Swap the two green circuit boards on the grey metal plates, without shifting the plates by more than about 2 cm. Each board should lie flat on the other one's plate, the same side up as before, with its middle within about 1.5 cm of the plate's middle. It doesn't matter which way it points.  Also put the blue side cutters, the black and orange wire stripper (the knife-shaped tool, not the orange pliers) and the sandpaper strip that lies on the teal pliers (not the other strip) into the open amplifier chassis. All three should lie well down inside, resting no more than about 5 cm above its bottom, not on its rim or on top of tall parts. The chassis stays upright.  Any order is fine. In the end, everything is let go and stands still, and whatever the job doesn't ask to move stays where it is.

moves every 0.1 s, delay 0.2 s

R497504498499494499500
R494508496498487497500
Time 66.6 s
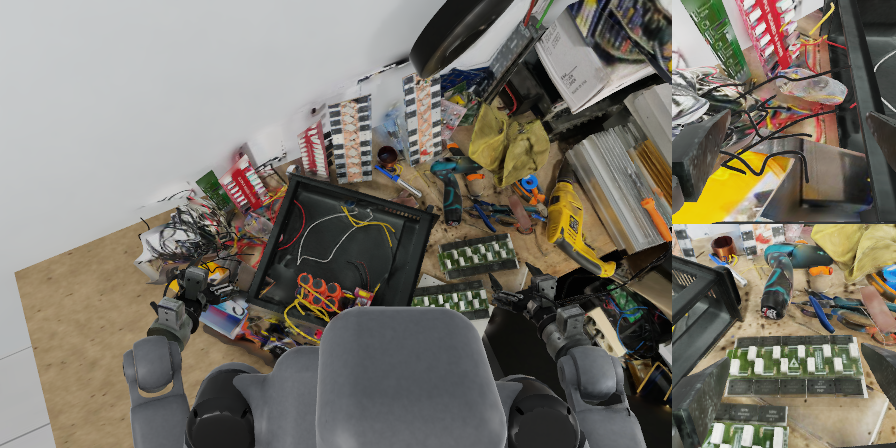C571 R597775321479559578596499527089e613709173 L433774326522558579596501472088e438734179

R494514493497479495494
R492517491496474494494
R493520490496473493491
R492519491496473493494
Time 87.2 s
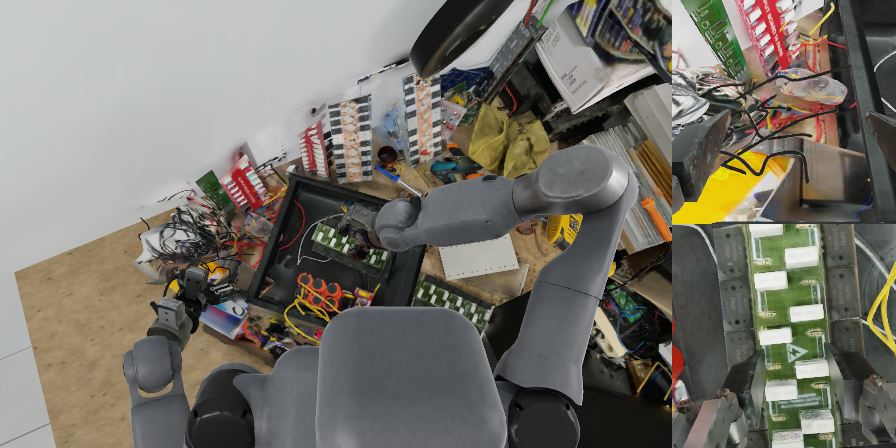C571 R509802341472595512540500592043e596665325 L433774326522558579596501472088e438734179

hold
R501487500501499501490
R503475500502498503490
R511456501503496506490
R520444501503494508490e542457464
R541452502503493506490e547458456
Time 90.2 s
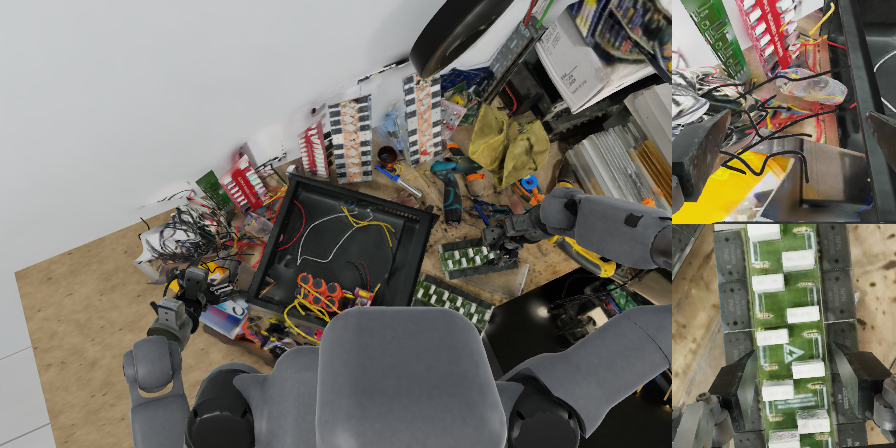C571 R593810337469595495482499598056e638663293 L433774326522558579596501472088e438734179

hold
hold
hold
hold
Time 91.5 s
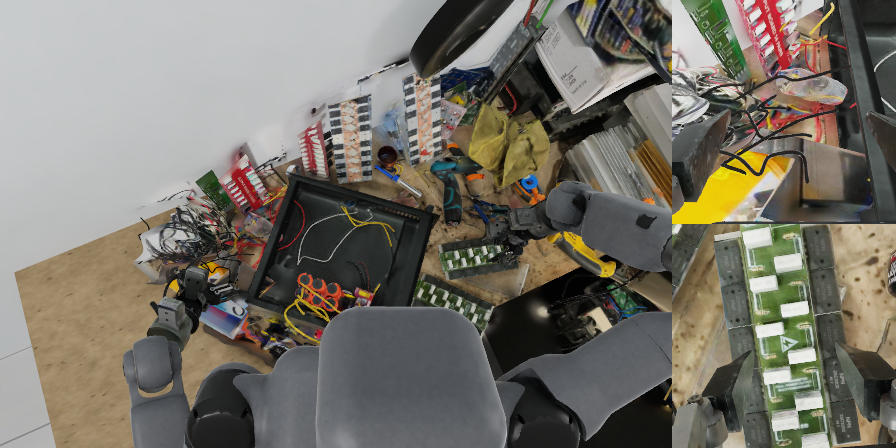C571 R595802340470595498495501600058e640660288 L433774326522558579596501472088e438734179

R505499533501526498493
R504500531500525499493
R504501530500525499492
R505501532500526499495e502512503
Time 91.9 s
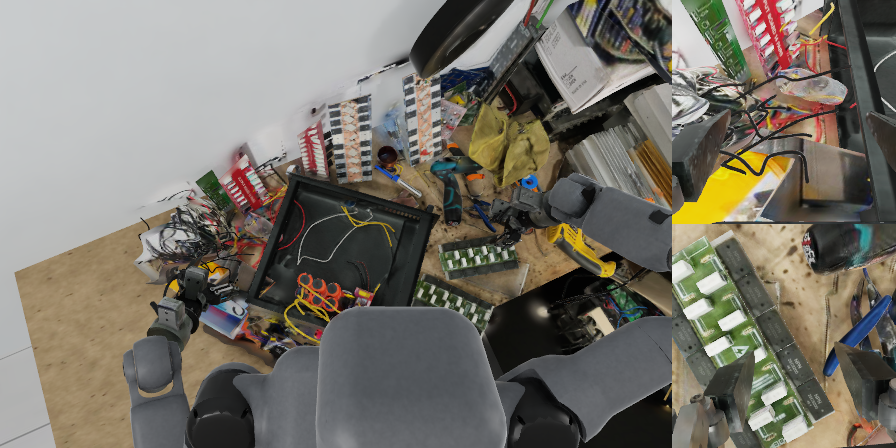C571 R597800350472596508528501596055e641661287 L433774326522558579596501472088e438734179

R504503535500524499500e498513510
R505505540500524500500
R505506531500517499500
R504506522500510499500
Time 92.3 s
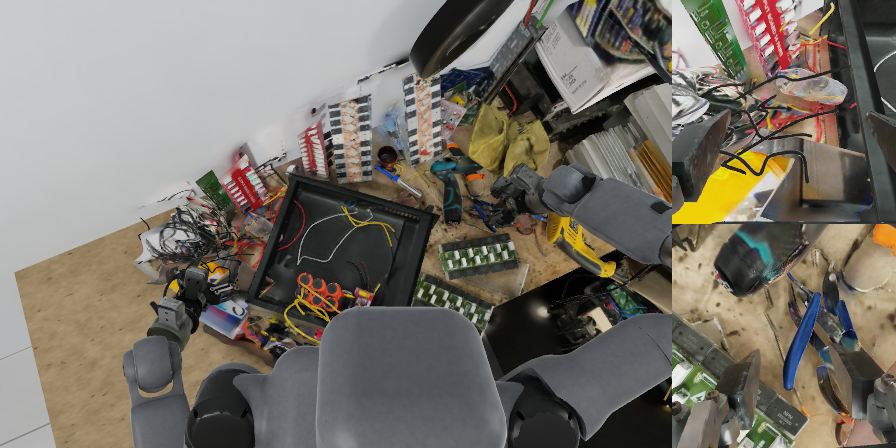C571 R599801364478596516561501579049e641665289 L433774326522558579596501472088e438734179

R501504510500505500500e492499510
R501501504e495496506
hold
hold
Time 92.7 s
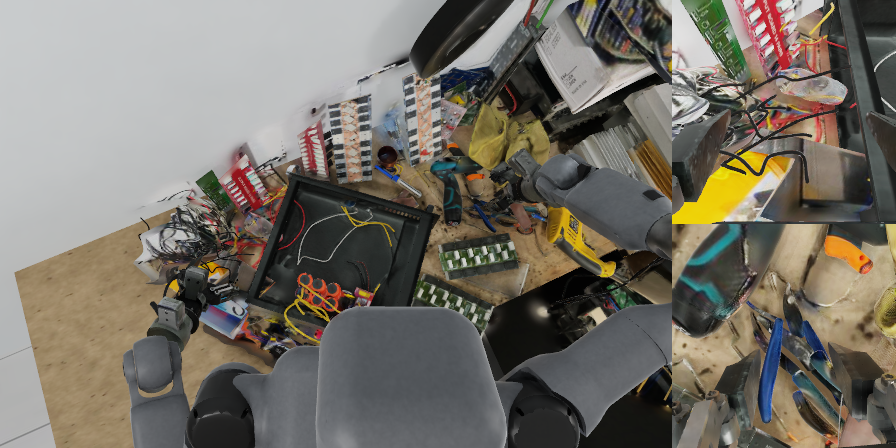C571 R600803371480596519571501570049e638667294 L433774326522558579596501472088e438734179

hold
hold
R500510500500498499506
R500521500500496499506
R499528500500497499506
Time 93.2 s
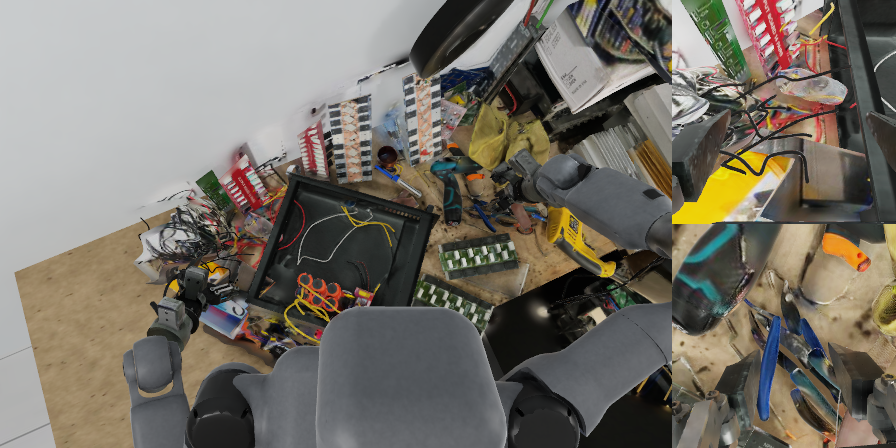C571 R600803371481596519571500570049e637667295 L433774326522558579596501472088e438734179

R498529501
R496522502
R497517502
R498509502
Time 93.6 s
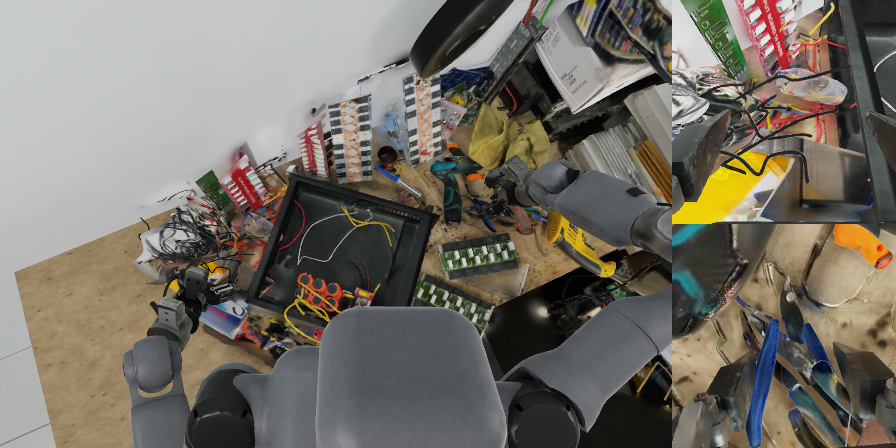C571 R600812372481596519569499572055e635671300 L433774326522558579596501472088e438734179

R499505500
R500504497499500500477
R500504497499500500477e496499504
R502505497499500499483
